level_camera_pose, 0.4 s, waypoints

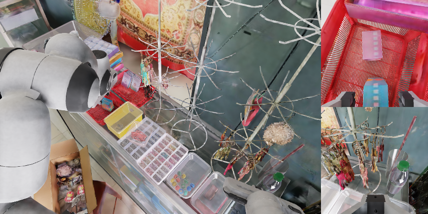R 295 668 210, 28 73 63, 91 0 -42, 0. L -280 809 703, -13 99 6, 44 0 90, 51. Camera 888, 0 78 62, 100 0 0
R574667302528573563591500458000 L430702426487599506544500590051

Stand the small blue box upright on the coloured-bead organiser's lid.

R561672307532572562589500455000 L430702425487599506544500590051
